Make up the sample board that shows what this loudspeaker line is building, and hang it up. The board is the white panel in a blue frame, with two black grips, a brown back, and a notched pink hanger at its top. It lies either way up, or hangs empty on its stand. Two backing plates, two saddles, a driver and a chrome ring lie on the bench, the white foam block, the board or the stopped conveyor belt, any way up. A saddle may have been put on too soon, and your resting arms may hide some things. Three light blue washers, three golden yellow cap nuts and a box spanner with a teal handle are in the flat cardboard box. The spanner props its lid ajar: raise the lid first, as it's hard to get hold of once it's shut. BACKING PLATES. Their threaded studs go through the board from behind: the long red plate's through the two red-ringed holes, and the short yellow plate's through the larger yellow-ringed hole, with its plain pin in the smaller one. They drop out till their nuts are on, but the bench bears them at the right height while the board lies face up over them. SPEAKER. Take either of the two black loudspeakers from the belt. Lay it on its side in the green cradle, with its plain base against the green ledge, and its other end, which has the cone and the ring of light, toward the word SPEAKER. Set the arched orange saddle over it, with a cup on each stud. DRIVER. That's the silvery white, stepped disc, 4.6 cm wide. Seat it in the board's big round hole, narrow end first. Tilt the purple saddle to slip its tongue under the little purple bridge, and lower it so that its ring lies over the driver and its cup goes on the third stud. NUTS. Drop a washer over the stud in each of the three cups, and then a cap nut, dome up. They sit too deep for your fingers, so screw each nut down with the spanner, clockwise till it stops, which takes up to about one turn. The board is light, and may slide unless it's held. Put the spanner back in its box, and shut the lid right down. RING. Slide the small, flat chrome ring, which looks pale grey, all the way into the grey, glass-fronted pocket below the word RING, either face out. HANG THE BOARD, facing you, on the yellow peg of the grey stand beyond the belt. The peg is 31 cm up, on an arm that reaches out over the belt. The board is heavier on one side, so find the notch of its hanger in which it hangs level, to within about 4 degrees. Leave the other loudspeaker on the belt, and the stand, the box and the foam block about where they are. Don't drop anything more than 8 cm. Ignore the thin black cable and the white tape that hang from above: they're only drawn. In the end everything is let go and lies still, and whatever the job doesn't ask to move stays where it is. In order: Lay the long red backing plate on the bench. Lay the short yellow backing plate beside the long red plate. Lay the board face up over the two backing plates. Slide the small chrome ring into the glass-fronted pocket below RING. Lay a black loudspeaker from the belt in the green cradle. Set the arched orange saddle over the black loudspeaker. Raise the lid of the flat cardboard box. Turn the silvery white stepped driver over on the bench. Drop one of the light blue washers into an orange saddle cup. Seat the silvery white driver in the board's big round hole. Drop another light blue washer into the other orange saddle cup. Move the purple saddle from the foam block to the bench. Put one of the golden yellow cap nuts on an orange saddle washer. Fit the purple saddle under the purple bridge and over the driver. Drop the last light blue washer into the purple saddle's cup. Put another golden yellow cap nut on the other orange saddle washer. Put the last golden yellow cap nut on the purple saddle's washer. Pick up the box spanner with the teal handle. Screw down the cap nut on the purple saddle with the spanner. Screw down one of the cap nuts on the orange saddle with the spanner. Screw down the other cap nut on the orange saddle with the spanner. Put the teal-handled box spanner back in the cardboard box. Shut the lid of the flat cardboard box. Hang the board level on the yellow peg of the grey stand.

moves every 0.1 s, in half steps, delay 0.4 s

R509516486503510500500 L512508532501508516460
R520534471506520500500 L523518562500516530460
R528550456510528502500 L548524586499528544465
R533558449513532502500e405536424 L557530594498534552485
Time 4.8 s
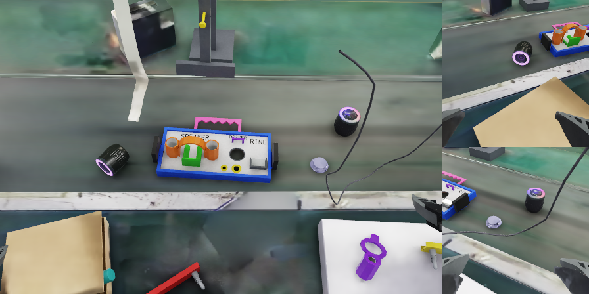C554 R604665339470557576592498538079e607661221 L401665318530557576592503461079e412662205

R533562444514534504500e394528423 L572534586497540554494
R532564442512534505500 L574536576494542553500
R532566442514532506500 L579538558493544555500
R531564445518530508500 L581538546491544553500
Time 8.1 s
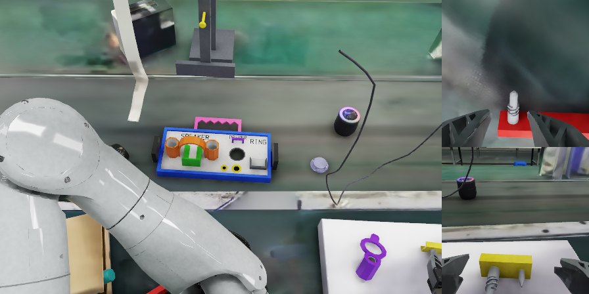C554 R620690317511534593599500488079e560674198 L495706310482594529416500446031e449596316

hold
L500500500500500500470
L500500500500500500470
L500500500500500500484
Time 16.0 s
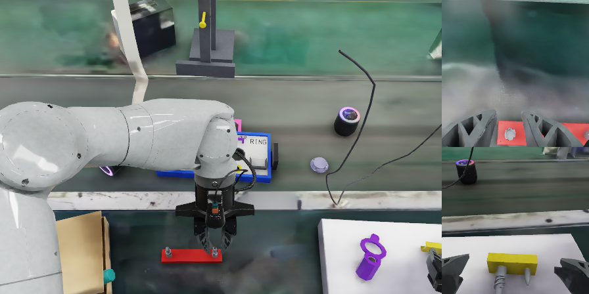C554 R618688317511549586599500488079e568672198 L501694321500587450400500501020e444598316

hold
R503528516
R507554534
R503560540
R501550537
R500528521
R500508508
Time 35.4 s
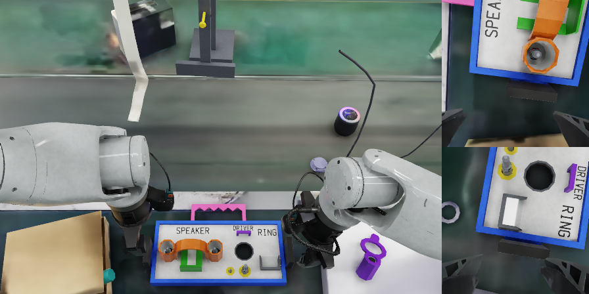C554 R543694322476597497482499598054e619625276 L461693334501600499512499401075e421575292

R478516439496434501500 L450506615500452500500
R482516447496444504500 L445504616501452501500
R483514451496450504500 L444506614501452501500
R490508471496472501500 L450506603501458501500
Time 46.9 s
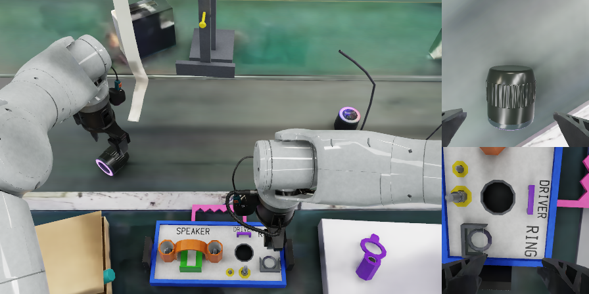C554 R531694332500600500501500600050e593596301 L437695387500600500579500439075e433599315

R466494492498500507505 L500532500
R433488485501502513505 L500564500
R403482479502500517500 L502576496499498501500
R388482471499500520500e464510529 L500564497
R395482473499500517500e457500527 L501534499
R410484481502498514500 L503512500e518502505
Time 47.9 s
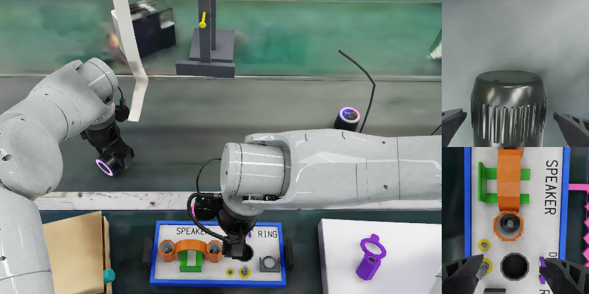C554 R506689326485599501503500600054e586598306 L437709387500600499580500440075e434607317

L500500500500500500460
L500502500500500500460
L500502497500500500460
L501502499500500500460
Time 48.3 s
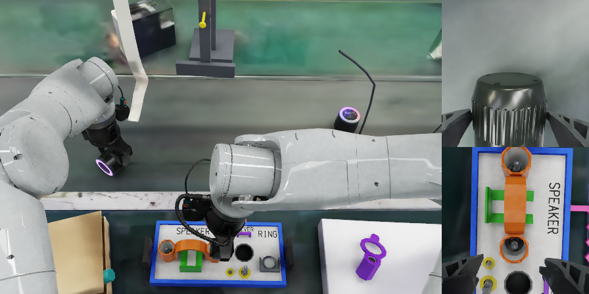C554 R502689325483599500502500600054e584599308 L437709387499600499580500439060e436607317

L501502499
L500502500
L500502500
hold
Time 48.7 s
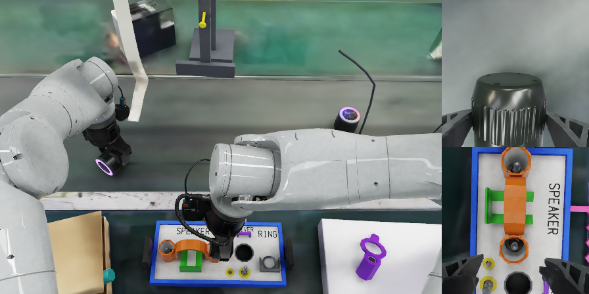C554 R502689325483598500502500600054e584599308 L437709387499600500580501440057e436607317

hold
R497532500
R493562501
R496572496
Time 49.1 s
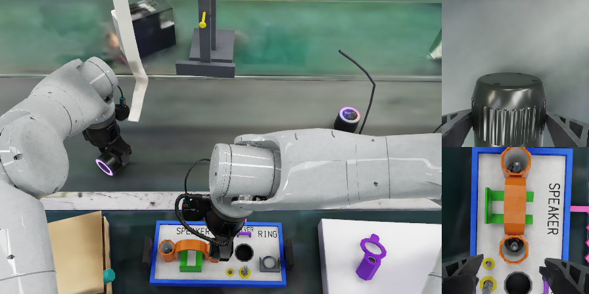C554 R502689325483598500502500600054e584600308 L437709387499600500580500440057e436607317

R496564496e474508515
R497536497e480492507
R504510502
R501498504
hold
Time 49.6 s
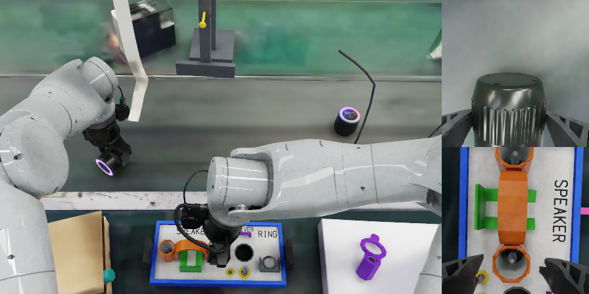C554 R501697326483598500502500600054e582604310 L437709387499600500580500440057e436607317

R501500501500500500460
R500500500500500500460
R500500500500500500460
R500500500500500500468
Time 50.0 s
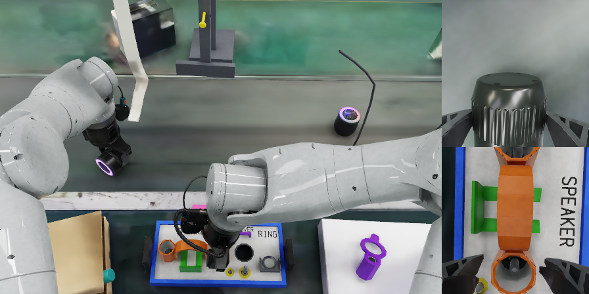C554 R501702325483599500502501600054e580603311 L437709387499600500580500440057e436607317

R500500500500500500468
R500500500500500500468
hold
hold
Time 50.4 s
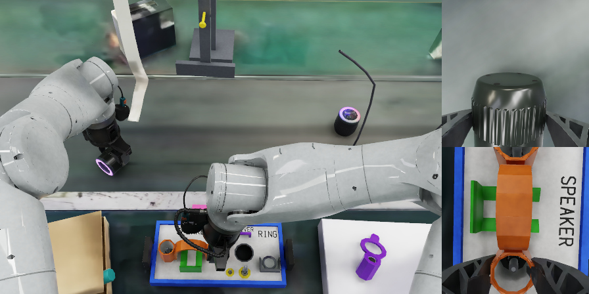C554 R501702325483599500502501600033e580603311 L437709387499600500580500440057e436606317

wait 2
R500478500 L500468500
R500458500 L500436500
R499444501 L517430483501526499490
R497442503e493440477 L533446462501550499490
R514450504e502434469 L549472440499564499490
R535458506 L552482441500568500490
R573476504 L555490435499570499490
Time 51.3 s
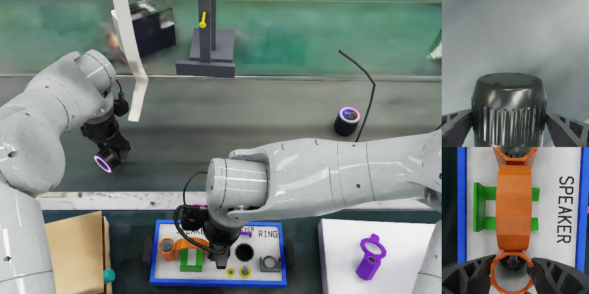C554 R501697325483599499502501600033e580600310 L438702386499600499577500436057e436602316

R595488501 L553488436500572500490
R609494499e573478432 L553488436500572500490
R608494498e569480427 L557488438500572500490
R610492501 L555490438500570500490e496470477
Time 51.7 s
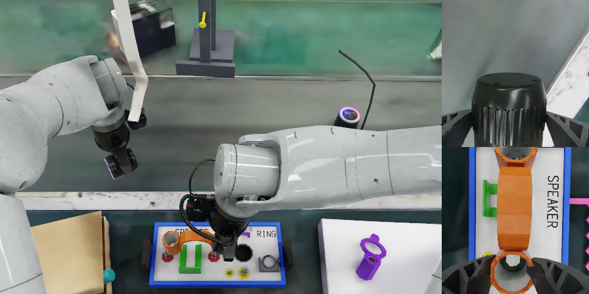C554 R506689325483598500502501600033e584591304 L447698376500600500541500409057e436589310

R609492499 L556490437499570499490e493474477
R596494497 L559490437500572497490
R584494498 L557490438501572499490
R547496498 L556490437500572500490
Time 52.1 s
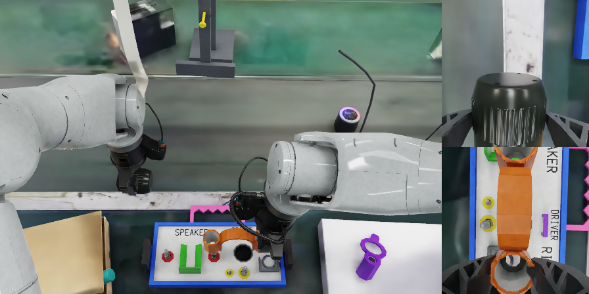C554 R527687325483599500501501600033e597588291 L457697363499600500489500401057e438581305

R514498501 L556490439500572500490e502482485
L556490439500572500490e498486486
L557492438500570497490
L557492438500570497490
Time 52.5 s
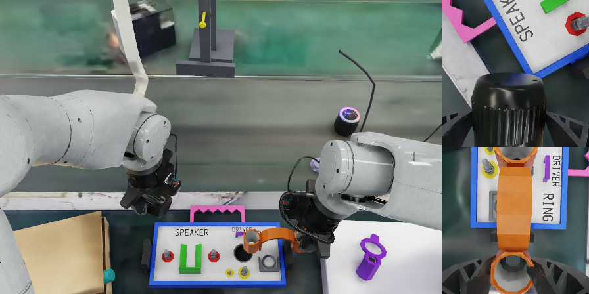C554 R545687325483599500502501600033e608589279 L468696350499600500440500420057e438576301

L555492438500572500490
L550492448500564500490
L542492454501554499490e499498499
L524494476501528499490e492502500
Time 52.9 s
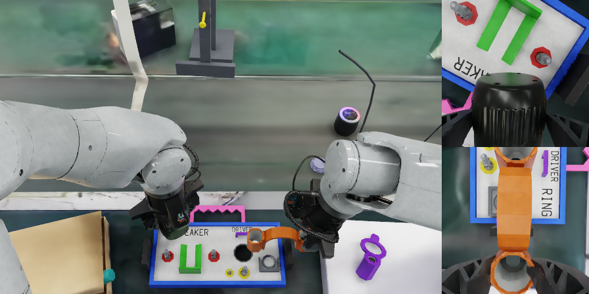C554 R546686325483599500502500600033e609589278 L479695338500600500408500460057e440573299

L510496491499508499490
L503496503
L503496506
L501496507
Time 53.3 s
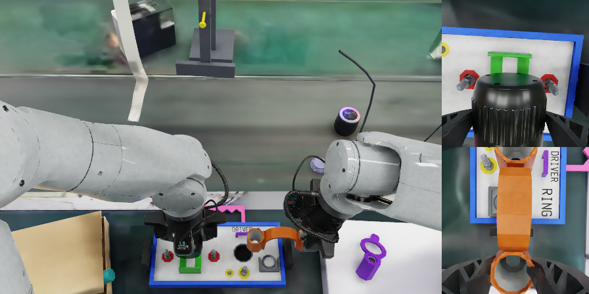C554 R546686325483599500502500600033e609589278 L488695328500600500400500501057e442571298

L500496506
L501496504
L501498504
hold
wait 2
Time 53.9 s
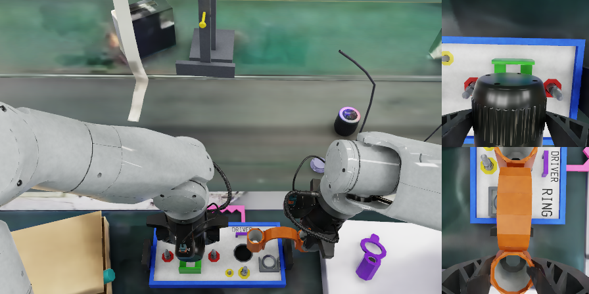C554 R546686325483599500502501600033e609589278 L488694327500600499400500503057e441571298

hold
L499522499
L497544497501498501490
L496550487
L497544481
L497524484
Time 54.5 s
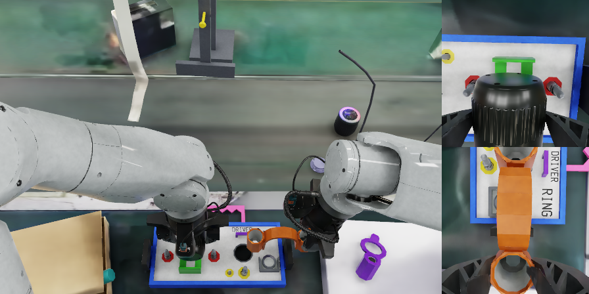C554 R546686325483599500502501600033e609589278 L489695327500600500400500503057e442572299

L496510490e493508507
L499502496e491504502
L502502496
hold
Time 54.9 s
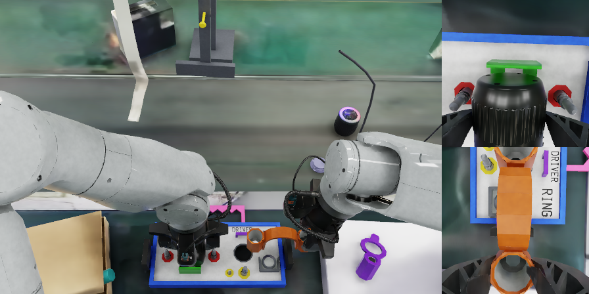C554 R546686325483599500502501600033e609589278 L488703326500600501400500502057e444575302

hold
hold
L500500497499500499514
L500500497499500499510
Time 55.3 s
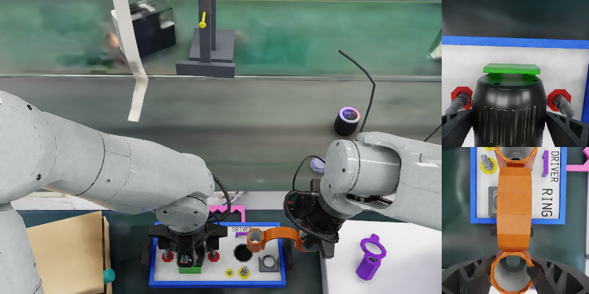C554 R546686325483599500502501600033e609589278 L488703326499600500400499502057e443576303

L499500499500500500509
hold
hold
hold
L499478501
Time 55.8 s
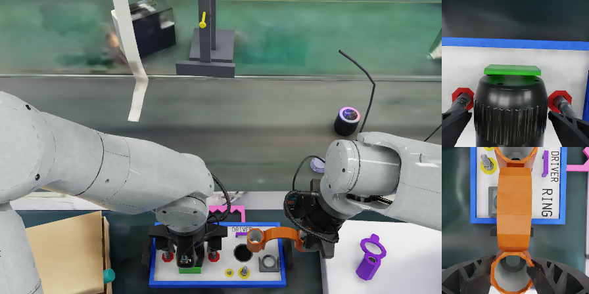C554 R546686325483599500502501600033e609589278 L488703326500600500400500502066e443576303

L499456501
L503442503
L504442502
L503464503
L501486501e488500495
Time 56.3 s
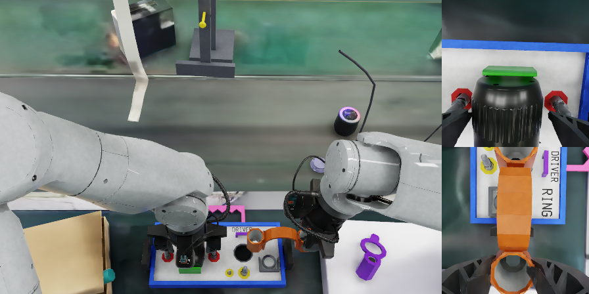C554 R546686325483599500502501600033e609589278 L488701325499600500400499502066e442575302

Le489504502
hold
hold
hold
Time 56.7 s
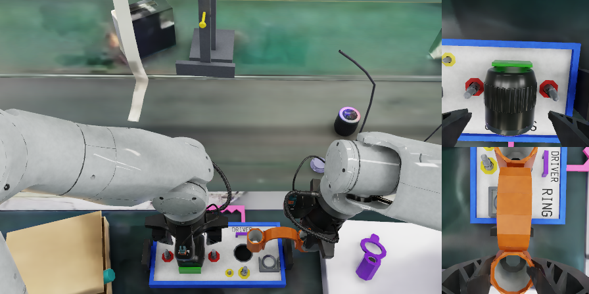C554 R546686325483599500502501600033e609589278 L488692326499600500400499502066e440571297

R476476500 L470494505502502509464
R452452500 L440488511503504519464
R420450504 L413482516504504526477
R402462507 L398480518505504530495
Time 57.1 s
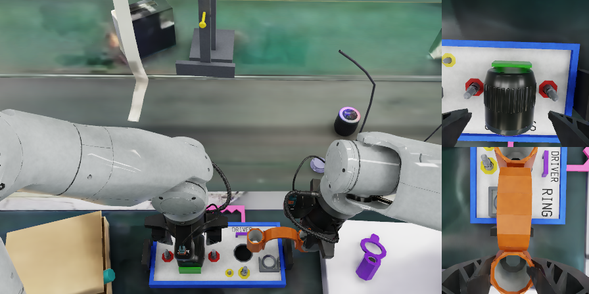C554 R546686325483599500502501600033e608589278 L488692325500600500400500502066e438571296

R391482504 L391478519507504532500e478492482
R387494502 L393478518507504532500e474496486
R388512501 L396480515504504529500
R390522499500496500490 L394480517503504530500
